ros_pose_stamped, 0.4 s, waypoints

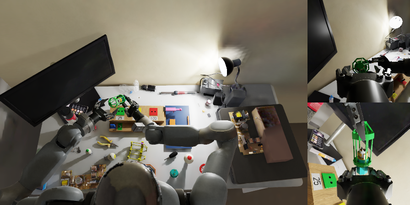R 577 96 158, 81 58 -14, 48 -49 72, 34. L 510 139 232, 74 -55 -39, -63 -77 -10, 77. Camera -20 -39 1305, 44 -3 -90, -2 -100 2
right_pose: {position: {x: 0.5773, y: 0.0962, z: 0.1578}, orientation: {x: 0.568, y: 0.499, z: 0.651, w: 0.066}}
right_gripper: {position: 0.0340}
left_pose: {position: {x: 0.5097, y: 0.1390, z: 0.2318}, orientation: {x: 0.775, y: -0.307, z: 0.533, w: 0.144}}
left_gripper: {position: 0.0771}

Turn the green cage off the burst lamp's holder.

right_pose: {position: {x: 0.5773, y: 0.0962, z: 0.1578}, orientation: {x: 0.569, y: 0.499, z: 0.651, w: 0.065}}
right_gripper: {position: 0.0000}
left_pose: {position: {x: 0.5156, y: 0.1352, z: 0.2279}, orientation: {x: 0.775, y: -0.309, z: 0.533, w: 0.143}}
left_gripper: {position: 0.0364}
